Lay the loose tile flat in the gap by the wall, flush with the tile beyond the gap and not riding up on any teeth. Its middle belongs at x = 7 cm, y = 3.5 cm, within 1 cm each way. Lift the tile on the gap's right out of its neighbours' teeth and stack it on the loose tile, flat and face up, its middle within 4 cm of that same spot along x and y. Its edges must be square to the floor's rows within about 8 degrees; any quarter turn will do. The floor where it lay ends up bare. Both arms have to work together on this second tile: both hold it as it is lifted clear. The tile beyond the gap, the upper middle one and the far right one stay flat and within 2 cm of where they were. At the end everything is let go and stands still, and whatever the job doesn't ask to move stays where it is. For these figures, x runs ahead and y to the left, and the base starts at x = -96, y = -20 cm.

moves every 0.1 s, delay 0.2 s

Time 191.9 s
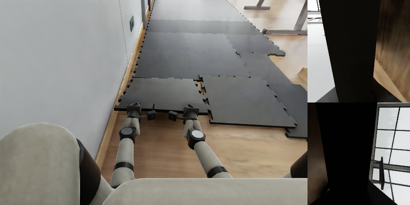C545 R546650393507522597501402522018e554607268 L476650398507522597499598478018e475607272

R497501507 L498502505 B508500496
R497499507 L498499506 B508500498
R496494509 L497495509 B507500499
R496492510e496497507 L497493511
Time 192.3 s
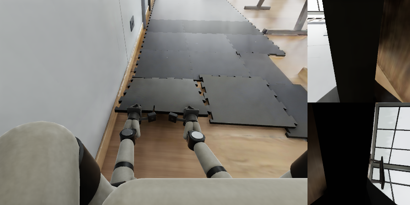C545 R546653392507521597501402521017e554607269 L477653396507521597499598479017e475607272

R496492511 L497493513
R496492510 L497494514
R496492509 L497494516
R496492509 L497494518
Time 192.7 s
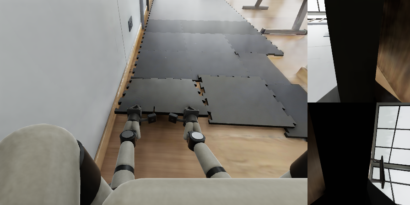C545 R546653392506522597501402522017e553607269 L477652395507521597499598479017e476607270

R496492509 L497494520 B498501506
R496492509 L497495522 B497501508
R496492509 L496495523 B495501509
R496492509 L496495525 B494501511
